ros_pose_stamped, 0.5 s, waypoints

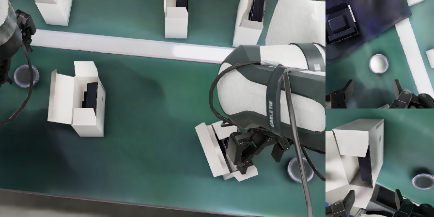R 255 -189 105, -47 -2 -88, 42 -89 -20, 72. L 397 291 116, 3 9 -100, 94 -35 -1, 72. Camera 122 -24 852, 28 3 -96, 11 -99 0
right_pose: {position: {x: 0.2553, y: -0.1888, z: 0.1047}, orientation: {x: -0.941, y: -0.234, z: 0.238, w: 0.049}}
right_gripper: {position: 0.0720}
left_pose: {position: {x: 0.3972, y: 0.2911, z: 0.1164}, orientation: {x: -0.820, y: -0.571, z: -0.037, w: 0.031}}
left_gripper: {position: 0.0719}

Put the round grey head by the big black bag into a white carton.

right_pose: {position: {x: 0.2553, y: -0.1887, z: 0.1045}, orientation: {x: -0.941, y: -0.234, z: 0.238, w: 0.049}}
right_gripper: {position: 0.0718}
left_pose: {position: {x: 0.4047, y: 0.2948, z: 0.0533}, orientation: {x: -0.765, y: -0.644, z: -0.002, w: -0.001}}
left_gripper: {position: 0.0722}
